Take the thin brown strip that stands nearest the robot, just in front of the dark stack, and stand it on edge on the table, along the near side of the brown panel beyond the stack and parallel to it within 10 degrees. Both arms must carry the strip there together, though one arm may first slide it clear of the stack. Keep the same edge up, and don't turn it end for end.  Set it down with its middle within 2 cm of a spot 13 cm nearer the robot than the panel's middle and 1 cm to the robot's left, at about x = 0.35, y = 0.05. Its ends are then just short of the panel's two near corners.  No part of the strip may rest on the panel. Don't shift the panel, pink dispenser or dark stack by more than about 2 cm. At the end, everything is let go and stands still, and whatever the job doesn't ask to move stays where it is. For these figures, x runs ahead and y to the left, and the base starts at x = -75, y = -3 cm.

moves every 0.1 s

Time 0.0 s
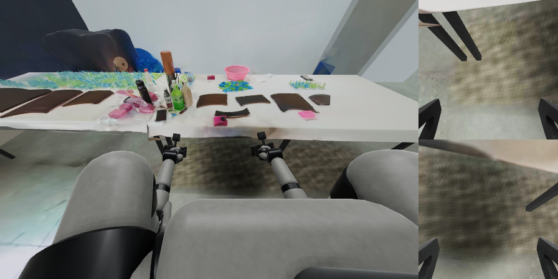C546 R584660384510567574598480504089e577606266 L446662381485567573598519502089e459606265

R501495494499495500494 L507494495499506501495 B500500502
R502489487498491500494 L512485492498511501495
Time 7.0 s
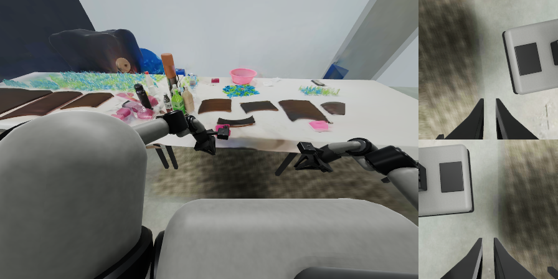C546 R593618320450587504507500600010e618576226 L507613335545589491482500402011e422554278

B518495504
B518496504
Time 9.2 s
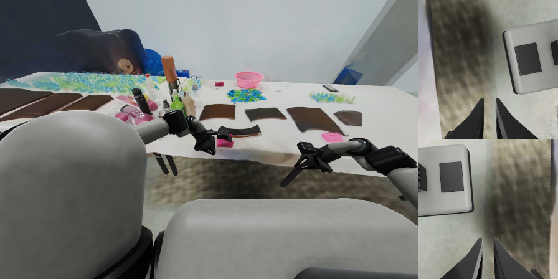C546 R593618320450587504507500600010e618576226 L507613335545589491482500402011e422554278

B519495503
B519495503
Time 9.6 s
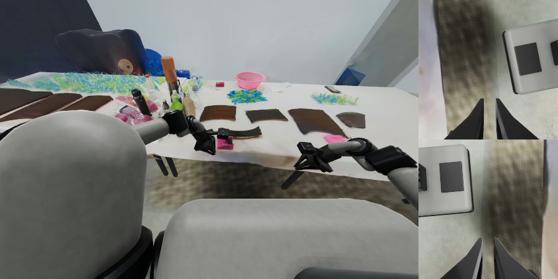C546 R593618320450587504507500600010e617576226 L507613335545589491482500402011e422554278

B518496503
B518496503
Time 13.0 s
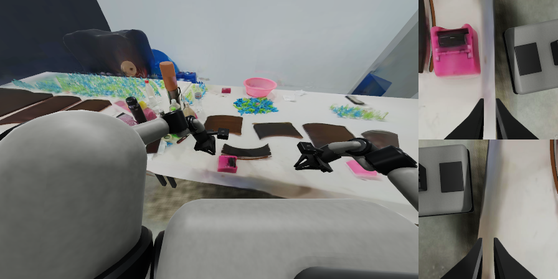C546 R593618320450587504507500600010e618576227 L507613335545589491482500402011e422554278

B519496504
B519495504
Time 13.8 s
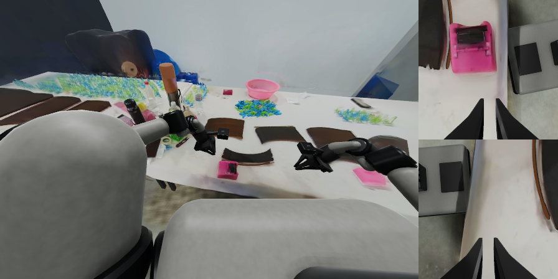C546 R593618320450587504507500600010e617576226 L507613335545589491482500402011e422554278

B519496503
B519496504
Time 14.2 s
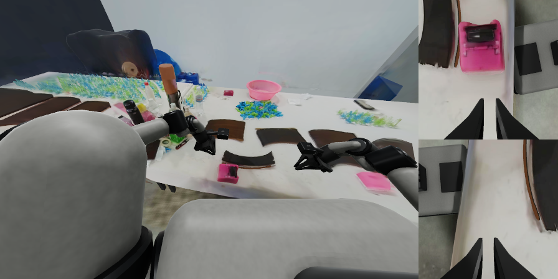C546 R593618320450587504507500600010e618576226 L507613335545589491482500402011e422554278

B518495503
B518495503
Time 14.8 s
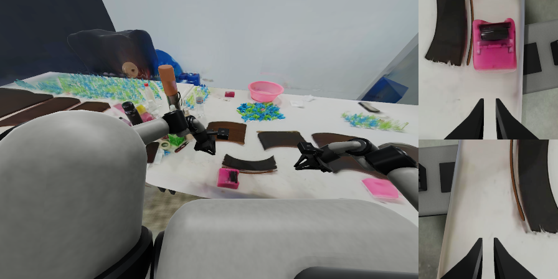C546 R593618320450587504507500600010e618576226 L507613335545589491482500402011e422554278

B518495503
B519495503
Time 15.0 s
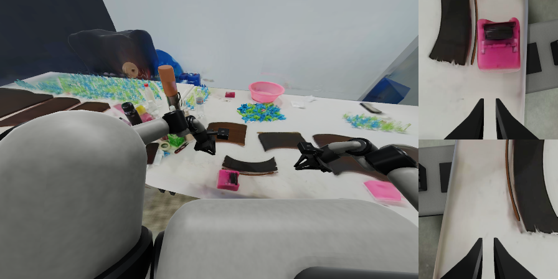C546 R593618320450587504507500600010e618576227 L507613335545589491482500402011e422554278

B519495503
B519496503
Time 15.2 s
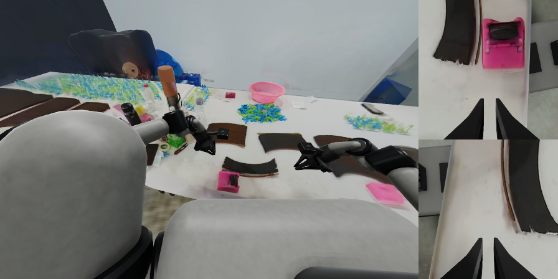C546 R593618320450587504507500600010e618576226 L507613335545589491482500402011e422554278

B519496503
B518496504
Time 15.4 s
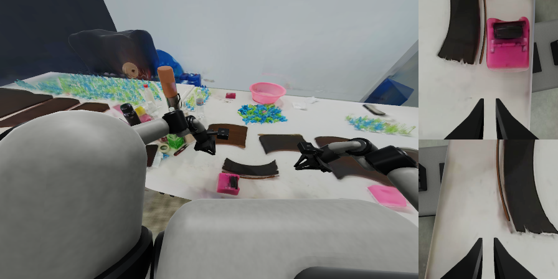C546 R593618320450587504507500600010e618576226 L507613335545589491482500402011e422554278

B518495504
B518495504
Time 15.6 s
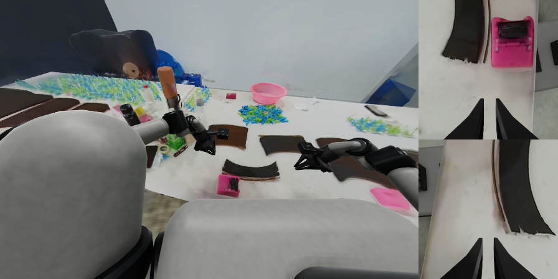C546 R593618320450587504507500600010e618576226 L507613335545589491482500402011e422554278

B518495503
B518495503
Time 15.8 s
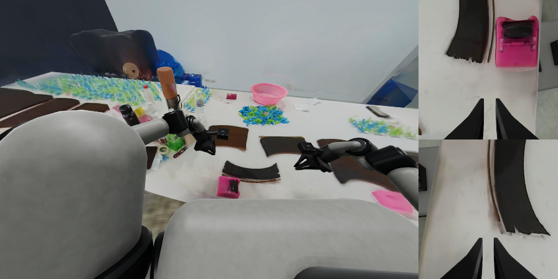C546 R593618320450587504507500600010e618576226 L507613335545589491482500402011e422554278

B519496503
B519496504
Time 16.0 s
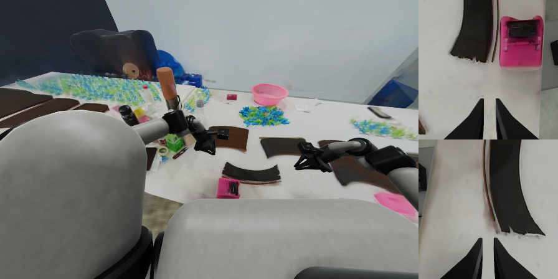C546 R593618320450587504507500600010e618576227 L507613335545589491482500402011e422554278

B519496504
B518496503
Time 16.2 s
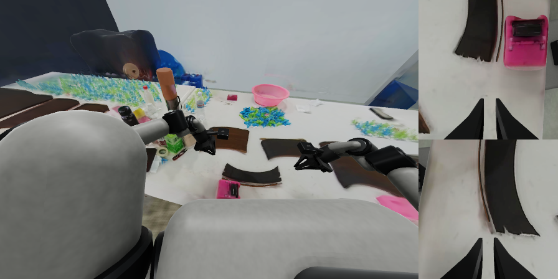C546 R593618320450587504507500600010e618576226 L507613335545589491482500402011e422554278

B518496503
B513497502
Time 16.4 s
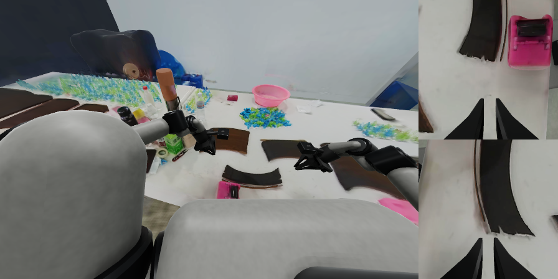C546 R593618320450587504507500600010e617576226 L507613335545589491482500402011e422554277

B509498501
hold
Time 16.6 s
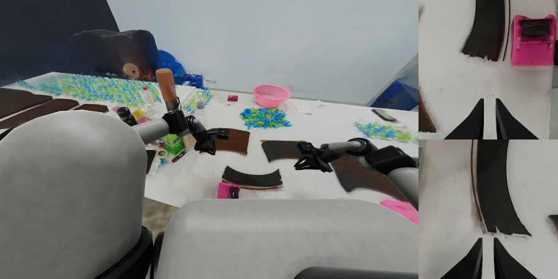C546 R593618320450587504507500600010e618576226 L507613335545589491482500402011e422554278

hold
hold
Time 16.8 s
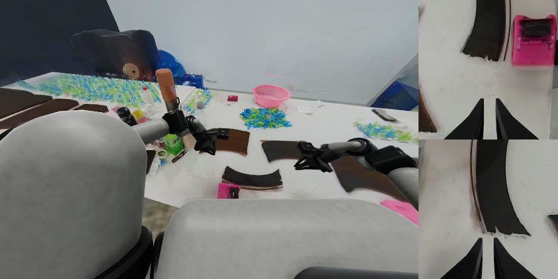C546 R593618320450587504507500600010e618576226 L507613335545589491482500402011e422554278

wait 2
R502505499500498501500 L509504495500500501500
R504511499500497501500 L518508491501500503500
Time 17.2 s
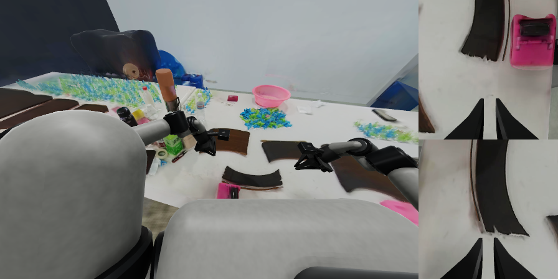C546 R594619320450586503506499600010e618576227 L508615333543590491482498402011e423555278

R505517498499497501507 L528511487501499503507
R504519498499496501507 L533510488502499503507
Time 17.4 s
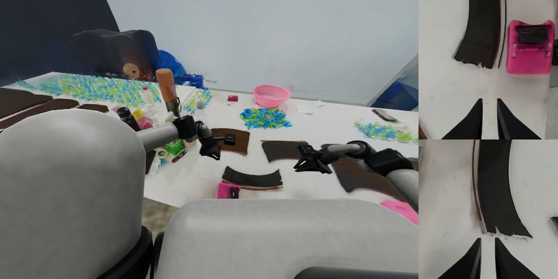C546 R595622320448586502503500600014e618576227 L514618330541591491483498402015e426558281

R505520498499495501505 L533511488502499503500e520509518
R504520497499495501506 L532511488502499503505e522508519
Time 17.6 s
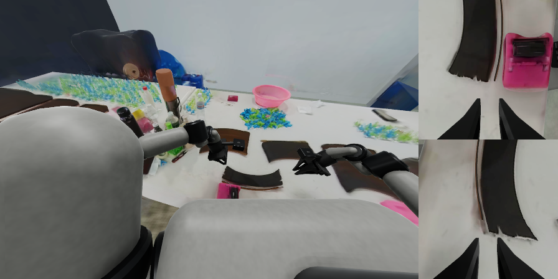C546 R595626319447585499499501600017e618576228 L520620327538592491483498401017e430560285

R503520498500496501505 L530512491503499504505
R502519499500496501500 L531513489502499504500
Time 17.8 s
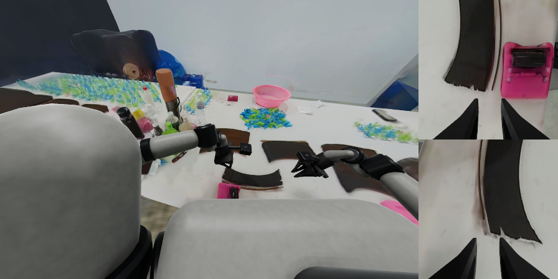C546 R596630318446584497496501600020e619576229 L526623324535593492484498401021e435562288

R501519498500495501506 L531514488502499503506
R500519498500495500506 L530514490502499503506
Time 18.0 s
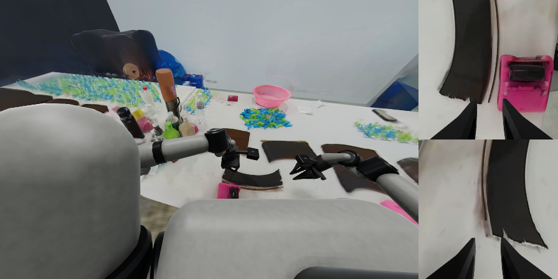C546 R595634318446584495492501600024e620575230 L532626322533594493484499401024e441566291

R499518499500496500500 L530516489502499504500
R498518498500495501505 L530518488502499504505
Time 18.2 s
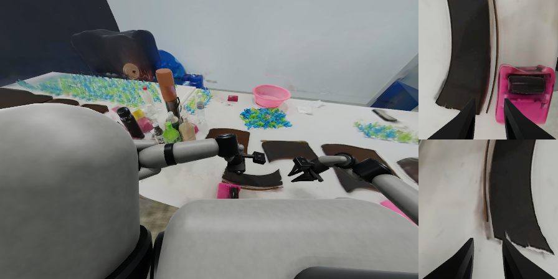C546 R595637317445583493489501599027e620574232 L537630320529595495485499401027e447569293

R497518498500495501505e502500509 L530520487501499503505
R497518499500496500500e502500509 L528521487501499503500
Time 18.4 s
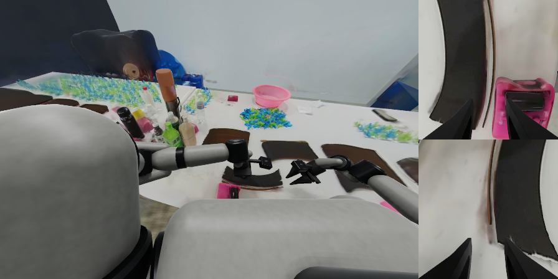C546 R594641316445583491485501599030e621574234 L542634317527596495486499401030e453572295

R494516500501496501500 L525524489501499503500
R495513500501496501500 L521523491501499503500
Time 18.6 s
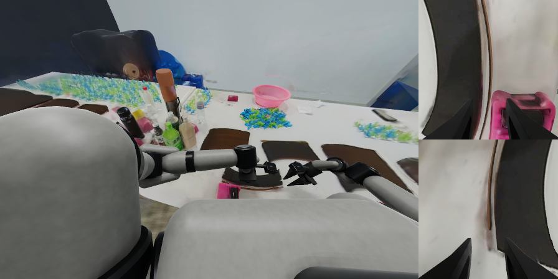C546 R592644316444582490483501598030e621574235 L547639315524597496486499401030e459575295

R496512499500496500500 L516521493501498503500
R498509500 L513517494
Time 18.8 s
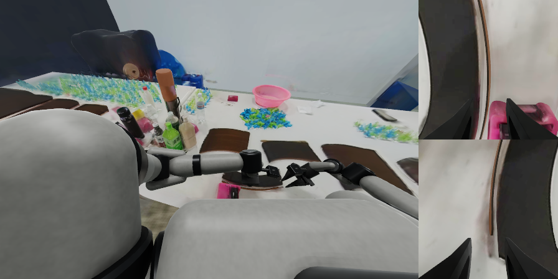C546 R591647315444582488480501598030e622573237 L550643314522597496487499401030e463578295

R499506501500498500500 L509511496501499501500
R499506500 L505510498e508502501
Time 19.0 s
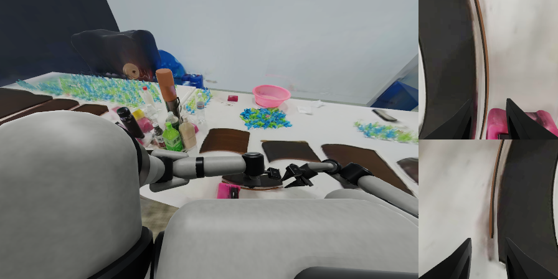C546 R590648315444582487479501598030e622573238 L551645313522598497488500401030e465579295

R499505500 L503510499e506501501
R499505500501499499500 L501511499500500502500
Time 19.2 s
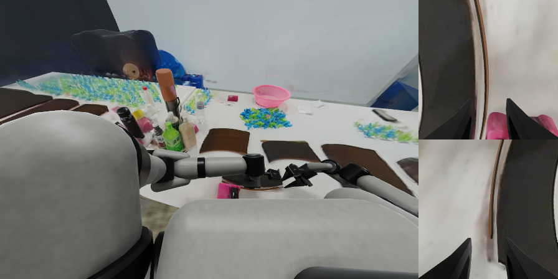C546 R590648315444582488479500598030e622573239 L551647313521598497488500401030e466579295

R498505499500498500500 L502509499
R498504499 L503508498
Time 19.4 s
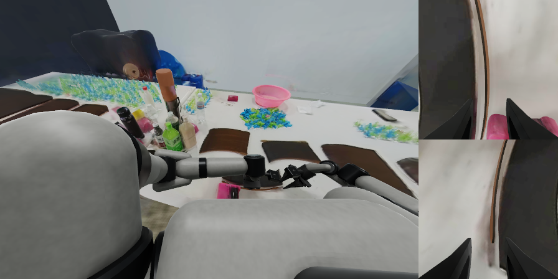C546 R589649315444581486477500597030e622573239 L551648313519598498488500401030e467579295

R500504501 L503507499
R500504501500499499500 L502509498501499501500
